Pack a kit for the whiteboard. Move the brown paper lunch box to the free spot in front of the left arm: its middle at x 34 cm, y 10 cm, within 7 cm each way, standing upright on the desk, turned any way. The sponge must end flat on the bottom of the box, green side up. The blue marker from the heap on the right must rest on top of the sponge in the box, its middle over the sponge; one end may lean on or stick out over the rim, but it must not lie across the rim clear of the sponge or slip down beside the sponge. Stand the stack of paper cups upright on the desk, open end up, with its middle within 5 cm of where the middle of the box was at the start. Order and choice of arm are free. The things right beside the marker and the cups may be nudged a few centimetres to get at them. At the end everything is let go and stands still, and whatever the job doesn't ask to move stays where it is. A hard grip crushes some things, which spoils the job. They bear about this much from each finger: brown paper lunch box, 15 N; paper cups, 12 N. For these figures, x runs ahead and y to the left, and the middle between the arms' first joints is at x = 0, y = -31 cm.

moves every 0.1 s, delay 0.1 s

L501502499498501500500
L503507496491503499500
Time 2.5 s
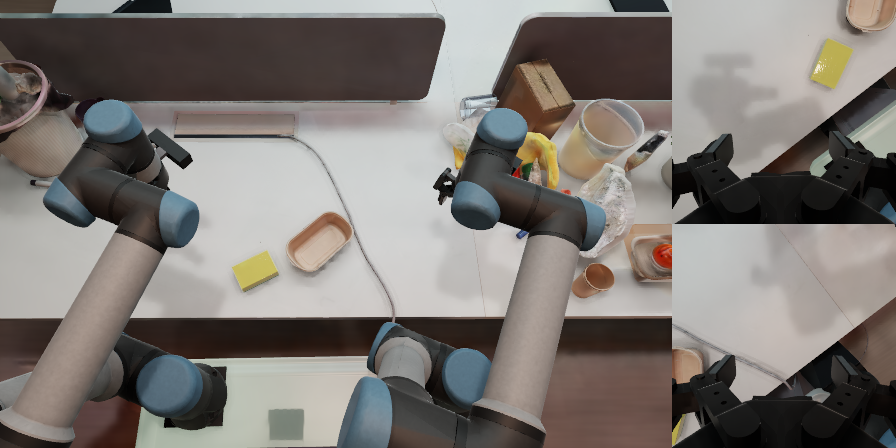C565 R562727365499600498576499435085 L407719363498600499578501437085

L507513492481506498500
L512520487470509495500
L517523483458511490500
L522524482449511484500
L527520485442508477500
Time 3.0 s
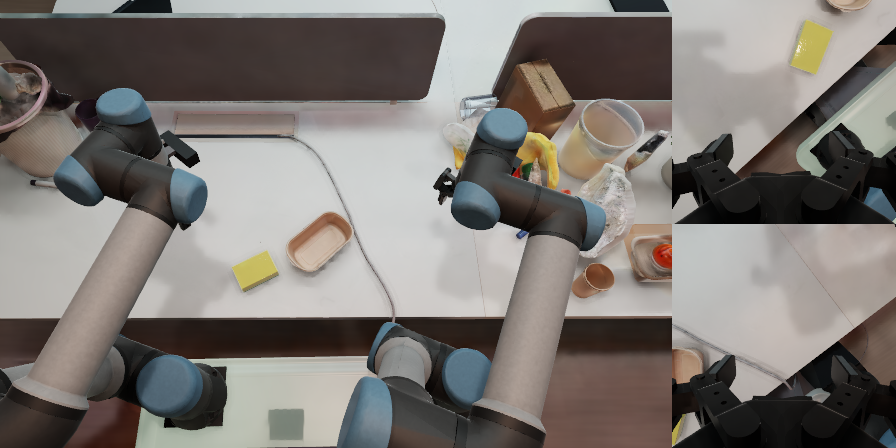C565 R562727365499600498576499435085 L410724360502597477573483433085

L532515492438504470500
L535509504437497464500
L536505520439489460500
L535504537444481459500
L531506552450474461500
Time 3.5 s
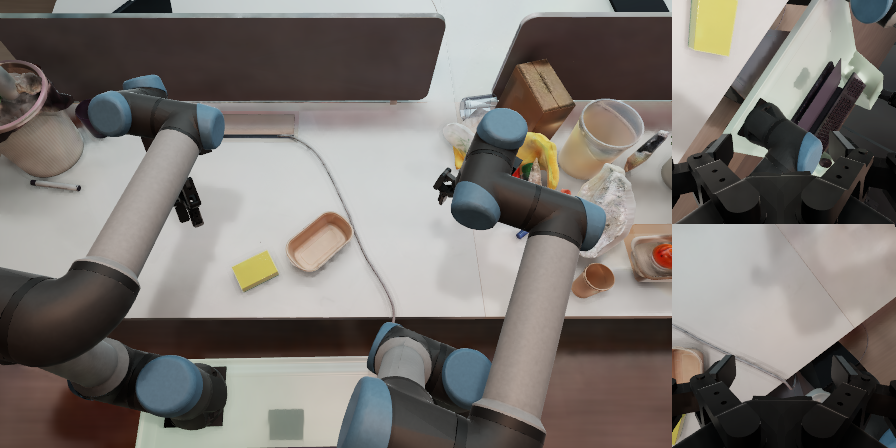C565 R562727365499600498576499435085 L419728359528561426554426460085

L526510562457470465500
L520515565464469471500
L513517560472472477500
L508516548480478484500
L504512532487485490500
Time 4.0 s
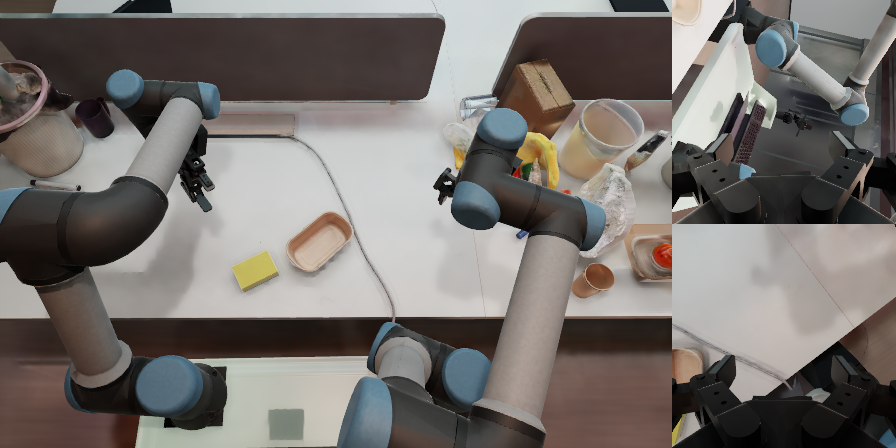C565 R562727365499600498576499435085 L426731376563511423526404508085

L502508519493491495500
L501505510496496498500
L500503505498498499500
L500502502
hold
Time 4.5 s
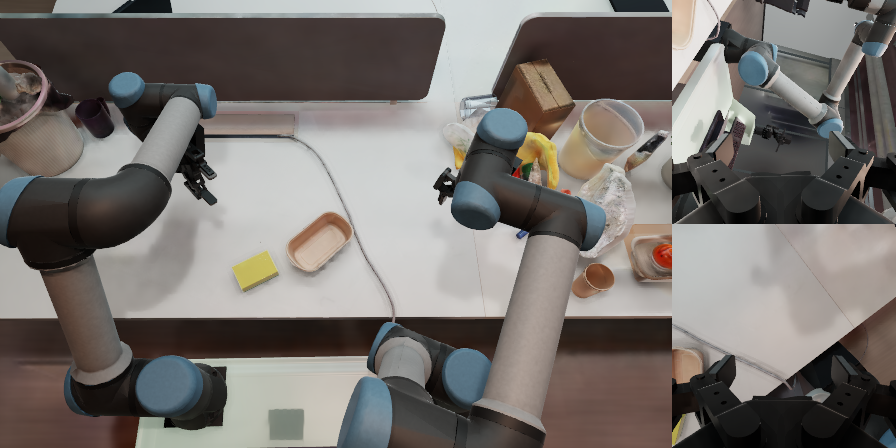C565 R562727365499600498576499435085 L427733382571501429519403518085

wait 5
R499501501500499500500
R496503505500494500500
R490506511500487500500
R482510519500479500500
R474514526500470500500
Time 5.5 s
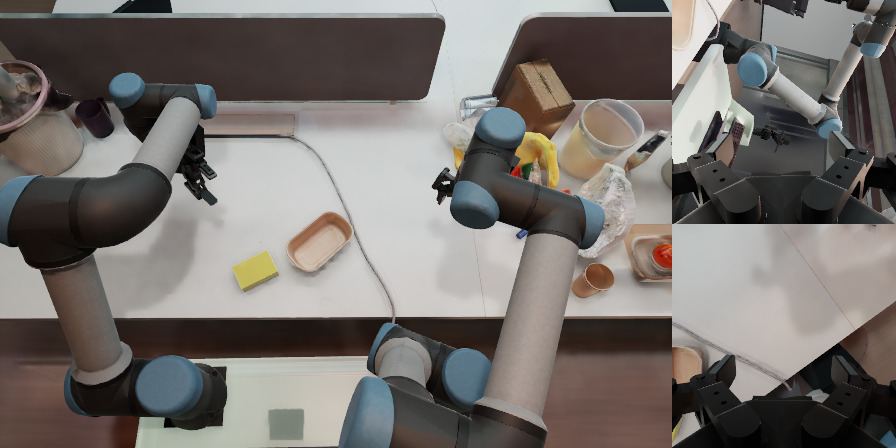C565 R561728366499600498579499438085 L427733382571500430518403518085

R464519533500461500500
R453523538501453500500
R442528541501446501500
R430534542501439501500
R418539541501434501500
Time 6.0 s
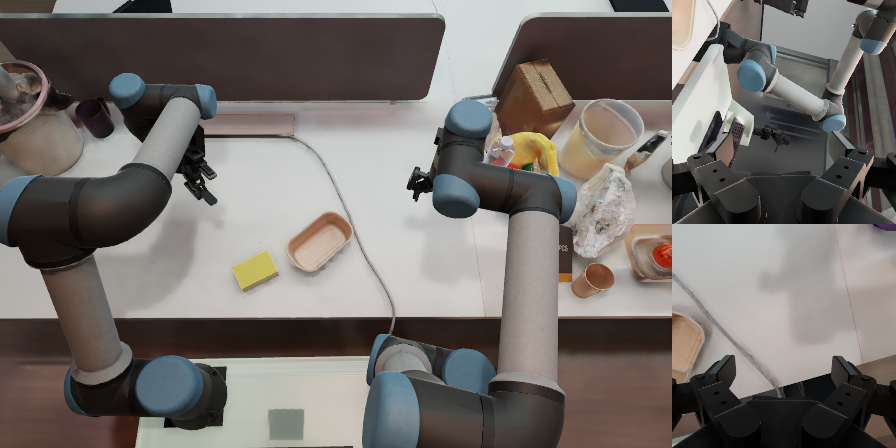C565 R550734375500600498597500475085 L427733382571500430518403518085

R406544538501429501500
R395549532501426501500
R386553524501424501500
R410541515500442500500
R405544506500441500500
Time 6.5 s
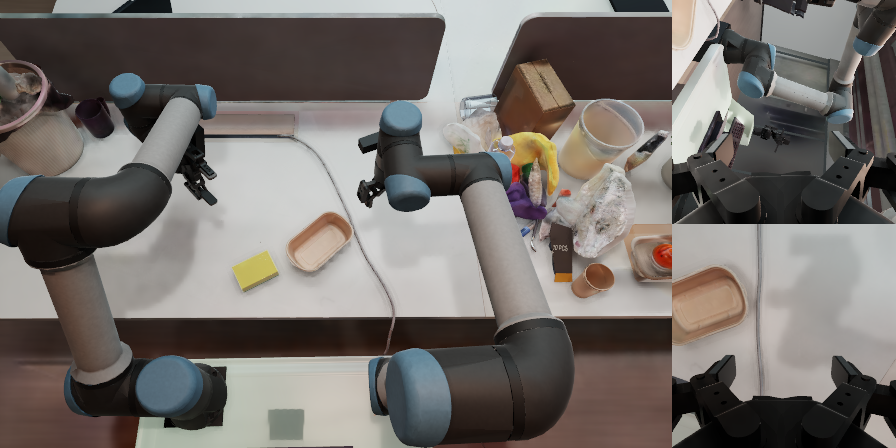C565 R522747385500600499589501546085 L427733382571500430518403518085

R401547498500440500500
R391553489500434500500
R384558480501430501500
R409546481501446501500
R410547474501447501500
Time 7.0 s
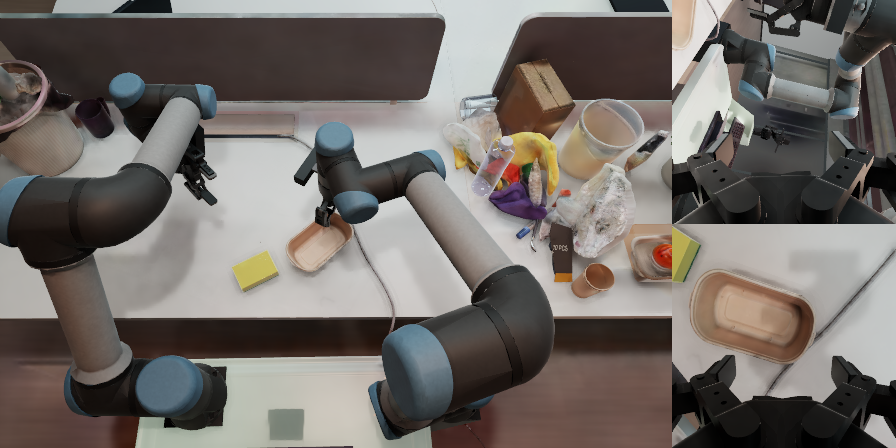C565 R491762383500600499543501590085 L427733382571500430518403518085

R413547468500448500500
R411549461500447500500
R413549456500447500500
R421546454500451500500
R432541456500457500500
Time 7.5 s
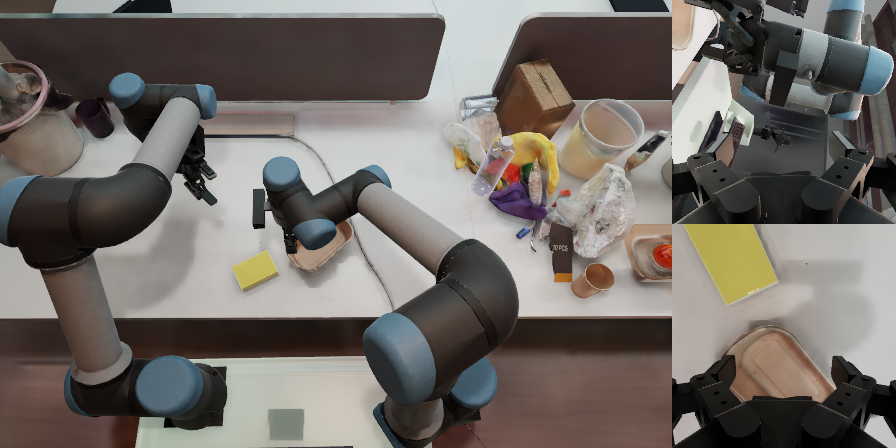C565 R465776372500600499489501599085 L427733382571500430518403518085

R446534462500465500500
R461525471500475500500
R475516481500484500500
R486509489500491500500
R492505494500495500500
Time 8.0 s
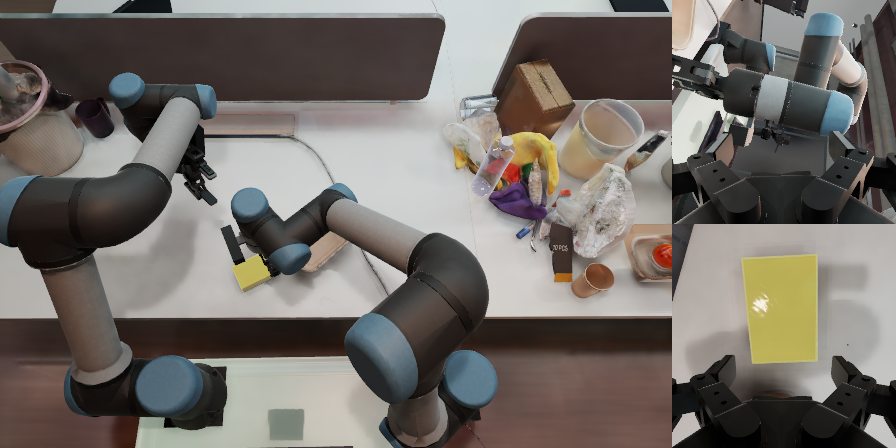C565 R451785361500600500457501590085 L427733382571500430518403518085

R496503497
R498501499
hold
hold
hold
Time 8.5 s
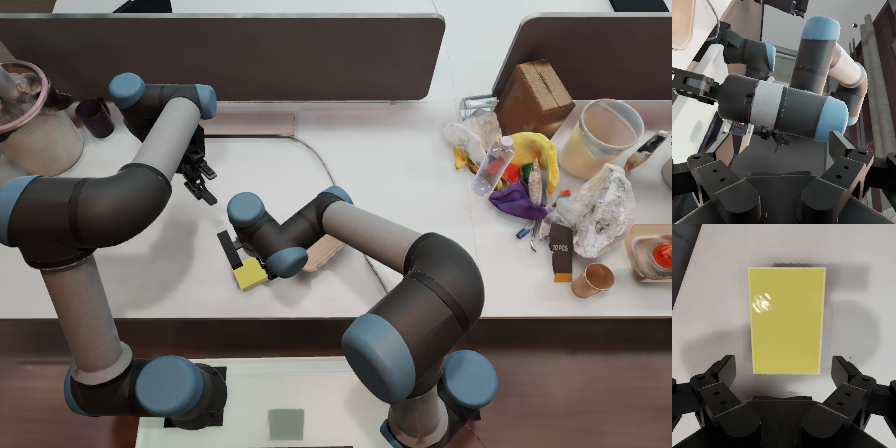C565 R449786360500600500453501588085 L427733382571500430518403518085

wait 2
R500504501
R498508500
R497513500500499500500
R496517500
R497520499
R498523499
R499523498
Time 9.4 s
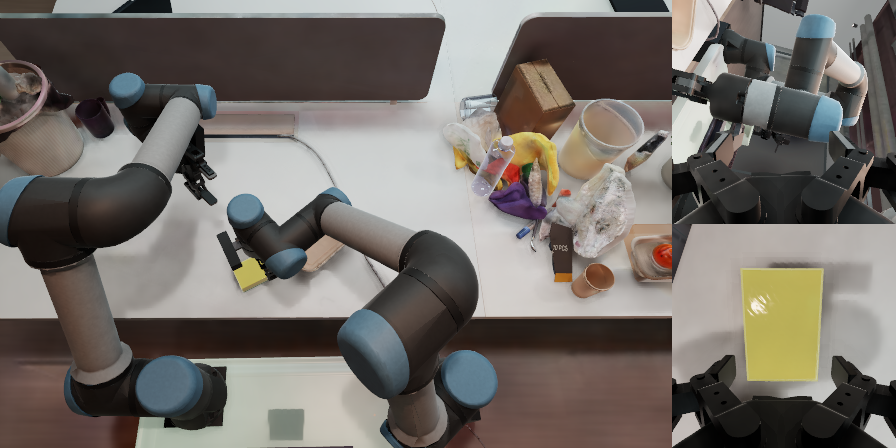C565 R448790361500600500453500588085 L427733382571500430518403518085

R500523498
R500517497500500500460
R500512497500500500460
R500508497500500500460
R501505497
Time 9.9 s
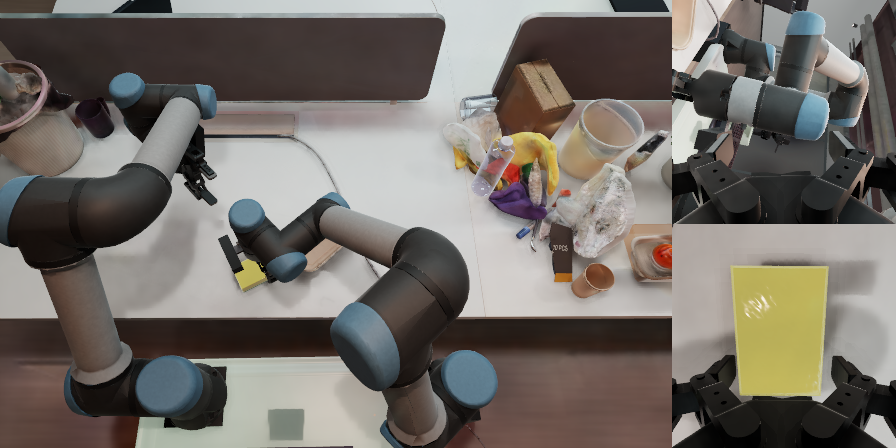C565 R448795361500600500453500588080 L427733382571500430518403518085

R501504497500499500466
R501503497500499500479
R500492498500499500483
R500481500499500500483
R499470503505500504484
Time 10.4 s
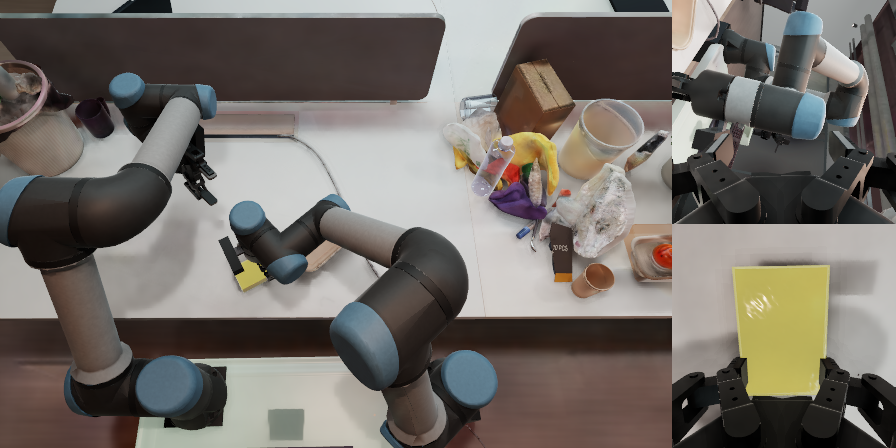C565 R448795360500600500453500588056 L427733382571500430518403518085

R497461507510500509490
R495457511516500515490
R494456514520500518490
R494456516523500521490
R494456517524500522490
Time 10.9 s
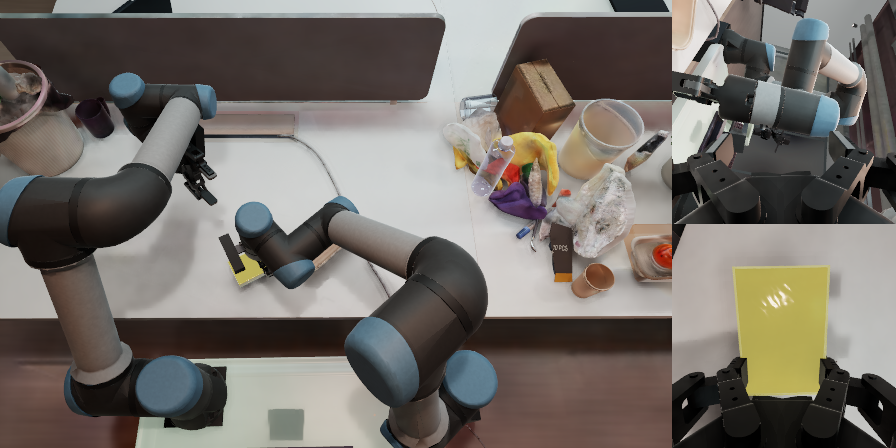C565 R447786362490599510453486587056 L427733382571500430518403518085

R494456518525500522490
R494455518525499522490
R495455518525499522490
R495455518525499522490
R495455518525500523490
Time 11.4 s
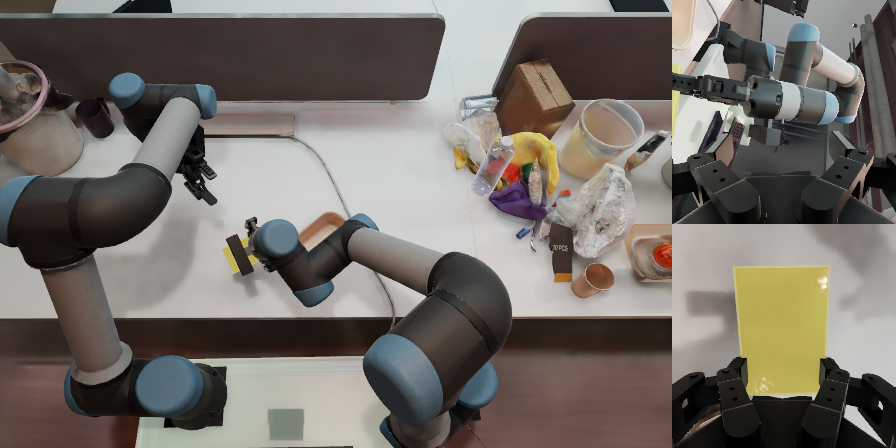C565 R444774366467588533459455580056 L427733382571500430518403518085

R495455517525500523490
R495454517525500523490
R496455517525500523490
R496455517525500522490
R496456517525500522490
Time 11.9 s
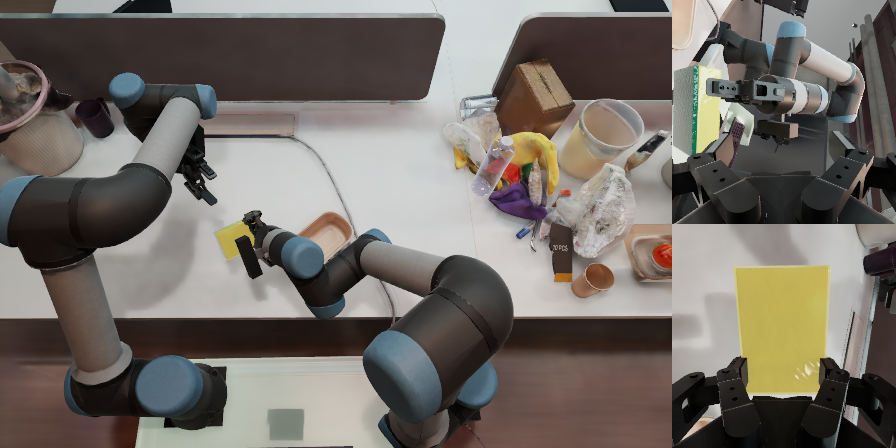C565 R442762371447567553474429565056 L427733382571500430518403518085

R496457516525500522490
R496457516525500522490
R496457516525500522490
R496457516525500522490
R497458516525500522490
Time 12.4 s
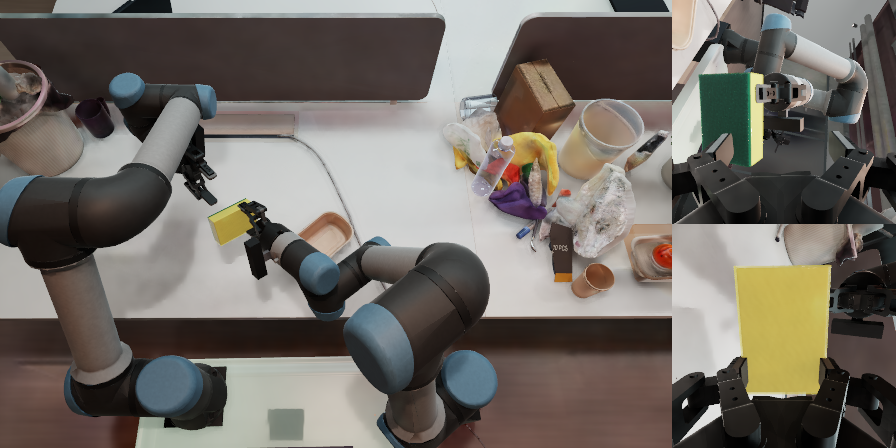C565 R440749376435538566493411544056 L427733382571500430518403518085

R497458516525500522490
R497463514521500519490
R498468512518500516490
R499477509512500511490
R500485507508500507490
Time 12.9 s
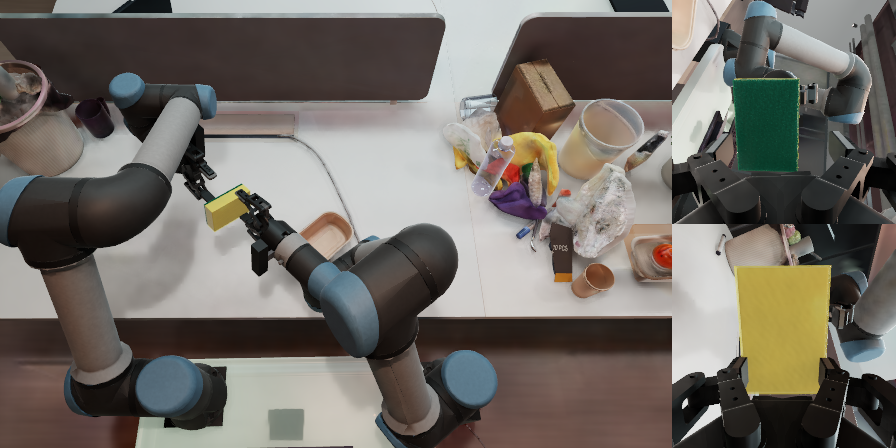C565 R439738379429508570513404524056 L427733382571500430518403518085

R500491505505500504490
R500494505503500502490
R500496504
R500496504
R500497503
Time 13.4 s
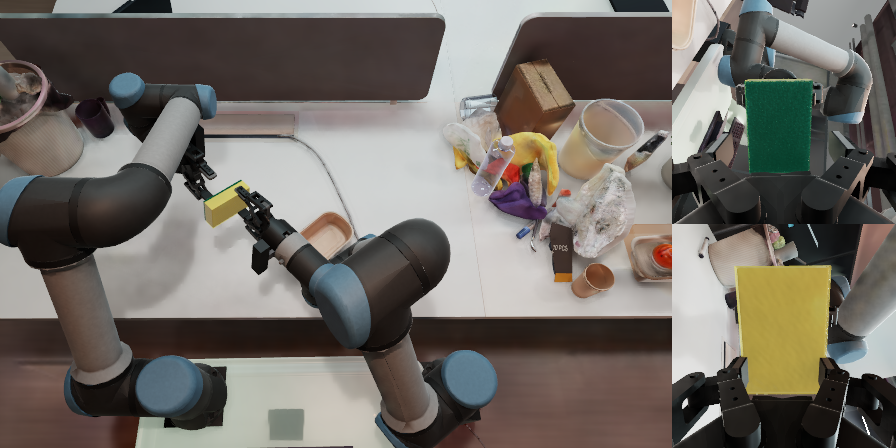C565 R439736380429501570517403519056 L427733382571500430518403518085

R500498503
R500499502
hold
hold
hold
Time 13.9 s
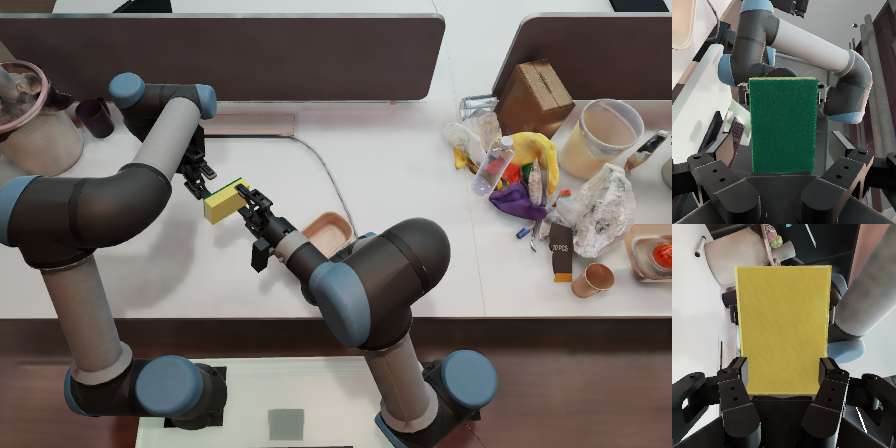C565 R439735381429500571518403518056 L427733382571500430518403518085

hold
L502500498
L504500495
L507499492
L509499489
L511499487
L512499486
L512499485
L512499485
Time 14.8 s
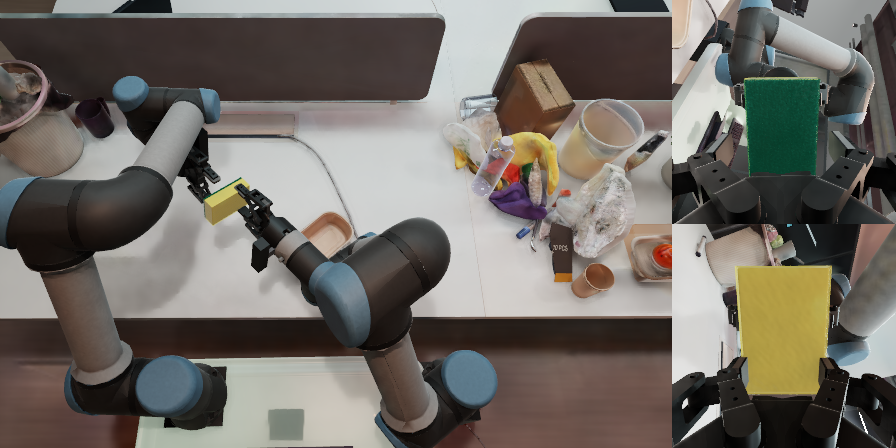C565 R439735381429500571518403518056 L430733379571500430518403518085

L511499486
L511499487
L508499490
L506499493
L503499496500500500476
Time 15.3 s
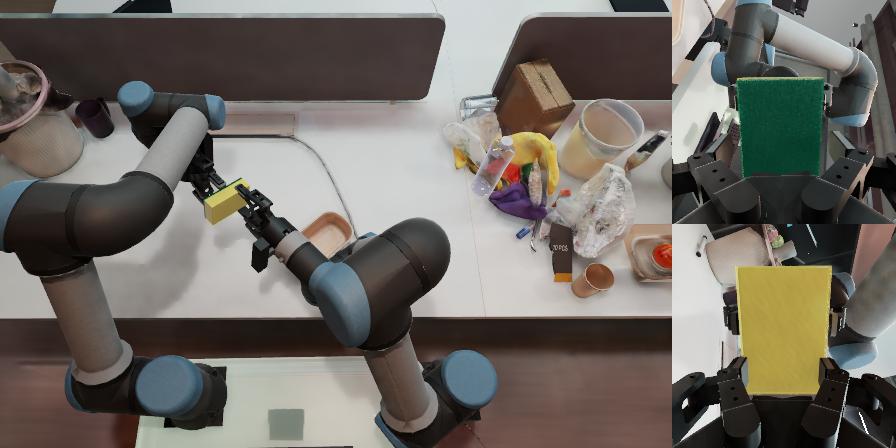C565 R439735381429500571518403518056 L433733376571500430518403518085

L502500497500500500476
L501500498500500500476
hold
L499500500500500500485
hold
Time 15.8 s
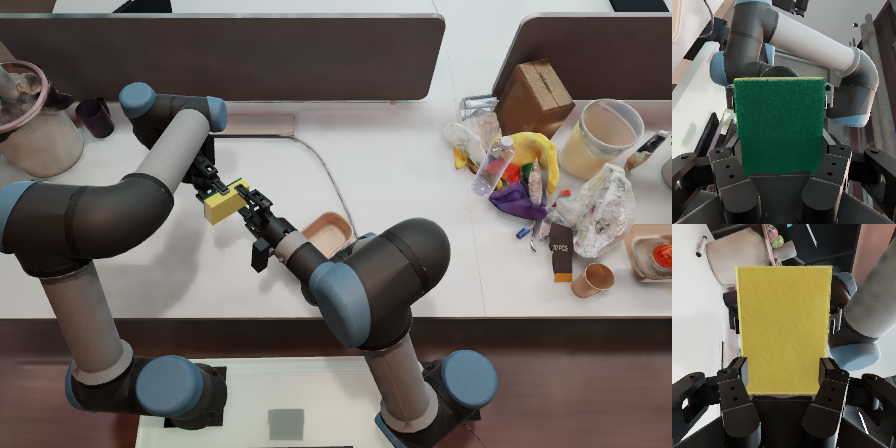C565 R438735381429500571518403518056 L434733375571500430518403518062

R500499500500500501529 L499500501500500500479
R500499500500500501529 L499500501500500500479
R500499500500500500529 L499500501500500500479
R500500500500500500529
R504500496500500500523 L499500501500500500485
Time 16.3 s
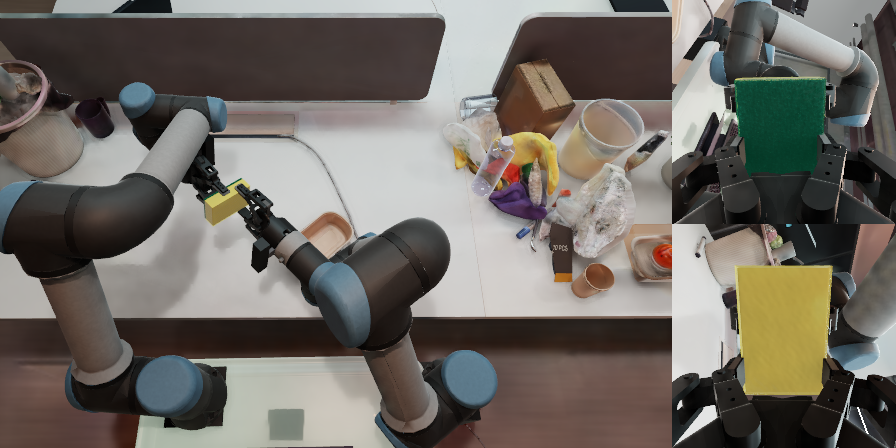C565 R439735381429500571518403518069 L434733375571500430518403518056

R507500493500500500509 L500500501500500500484
R511500488 L500500500500500500484
R514499485
R515499485
R513498488498500499500 L501499500501500501490
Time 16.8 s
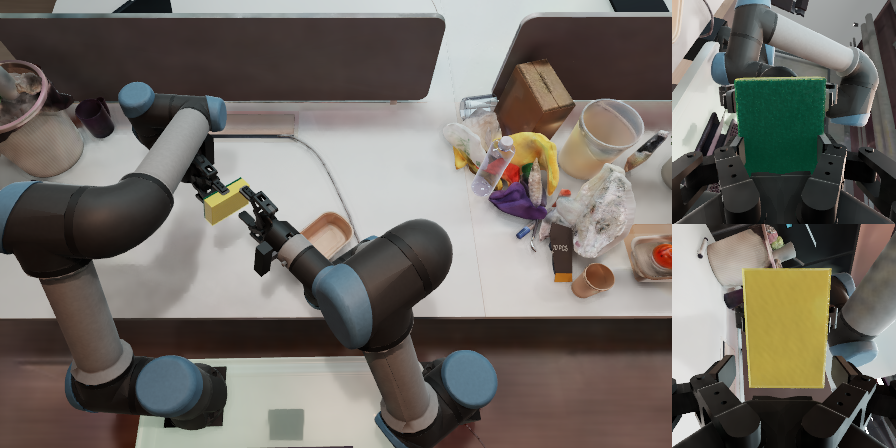C565 R441735378429500570518403518085 L434732375571500430518403518056

R511497490497500497500 L501498500503501503490
R511494490492500493500 L503494500509501506490
R512491489488500489500 L504490499514502510490
R515489486484500485500 L506486499519503513490
R517487484481500482500 L507483499523504515490
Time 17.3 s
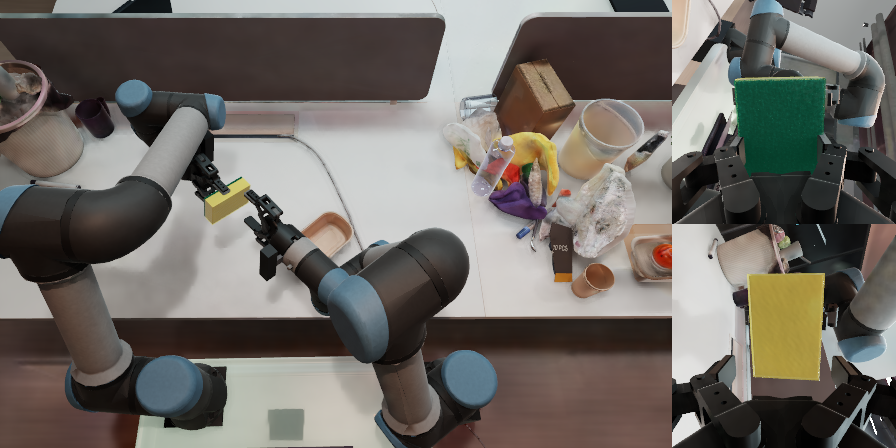C565 R444734375429508570513404524085 L434732375570507429523403513056

R519486481479500480500 L507482499525505517490
R520485480477500479500 L508481499527505518490
R521485478477500478500 L508480499527505519490
R522485478476500478500 L508480499528505519490
R522484478476500478500 L507480500527504518490
